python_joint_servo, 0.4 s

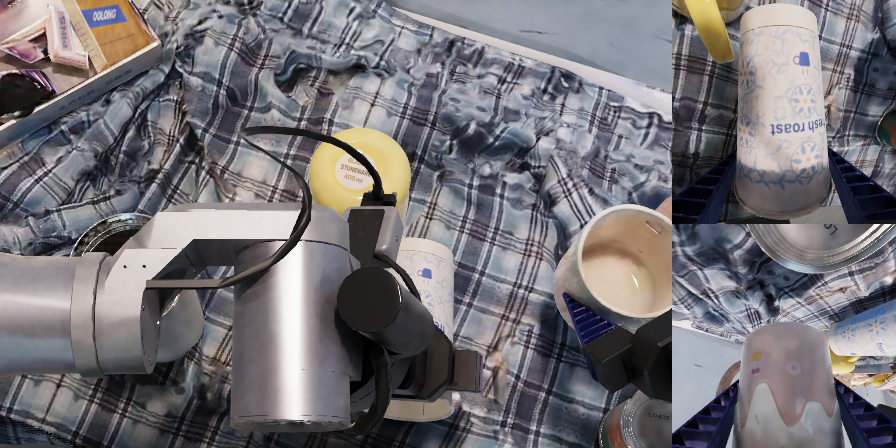R joints -6 -15 -11 -116 -49 76 50, 410 -172 125, 52 46 -72, -66 75 0, 83. L joints -55 32 -65 -103 48 74 6, 319 -24 53, 17 -26 -95, 6 -96 27, 85. Camera 142 -5 871, 34 7 -94, 19 -98 0
right.servo_j([-0.104, -0.270, -0.183, -2.024, -0.847, 1.327, 0.873])
right.gripper.move(0.083)
left.servo_j([-0.961, 0.554, -1.126, -1.801, 0.838, 1.292, 0.100])
left.gripper.move(0.085)

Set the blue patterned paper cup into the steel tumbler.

right.gripper.move(0.061)
left.servo_j([-0.992, 0.532, -1.112, -1.809, 0.852, 1.323, 0.082])
left.gripper.move(0.081)
